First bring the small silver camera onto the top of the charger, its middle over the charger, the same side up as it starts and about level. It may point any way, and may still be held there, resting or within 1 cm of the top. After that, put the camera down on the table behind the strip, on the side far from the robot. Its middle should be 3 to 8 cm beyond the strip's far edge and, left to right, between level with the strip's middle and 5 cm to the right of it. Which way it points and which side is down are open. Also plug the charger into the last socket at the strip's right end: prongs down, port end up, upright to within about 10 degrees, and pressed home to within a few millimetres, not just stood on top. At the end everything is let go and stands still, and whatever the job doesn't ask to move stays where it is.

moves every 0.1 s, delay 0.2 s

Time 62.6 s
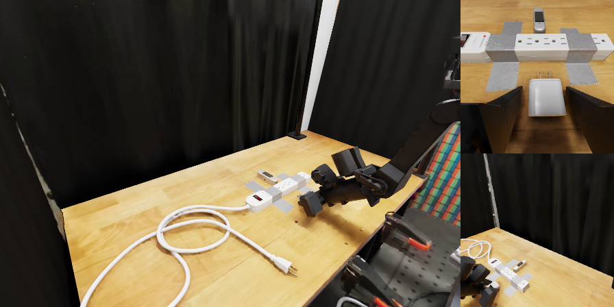C526 R564612398452562562579500561059

R499498500515500512500
R500499500509500507500
R501499500503500502500
hold
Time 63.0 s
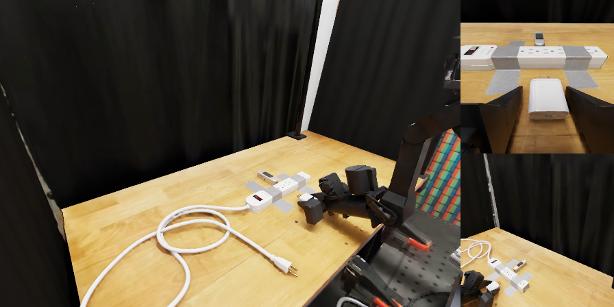C526 R564611398444540573579500561059

hold
hold
R499499501500499501500
R497498503500498501500
R498499502500498500460
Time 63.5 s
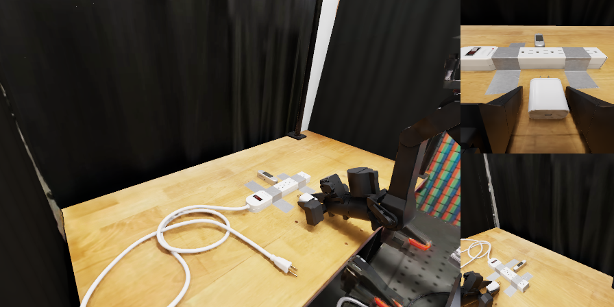C526 R564611398445542572579500561059

R499499501500499500460
R500500500500500500460
R500500500500500500463
R500500500500500500463
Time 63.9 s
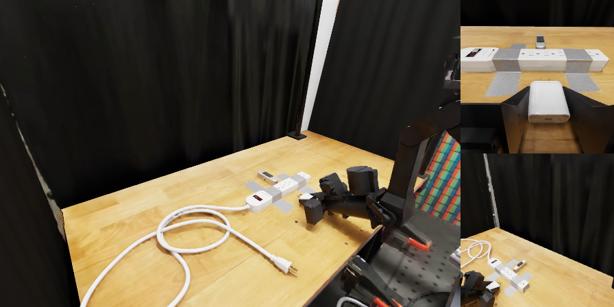C526 R564611398443541571578500562038

R500500500500500500463
R500495500
R501491501
R500488501497499493490
R500489502494498485490
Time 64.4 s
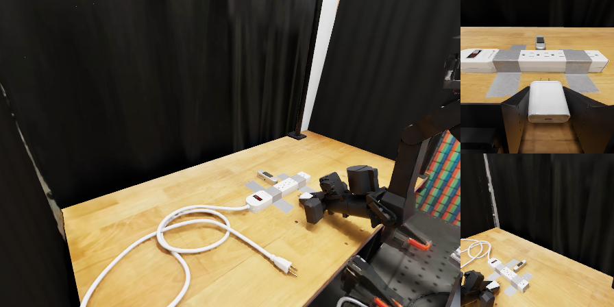C526 R563609399443541571578500562038

R501489503492497481490
R501489503492496482490
R501488504492496482490
R501489505492495482490
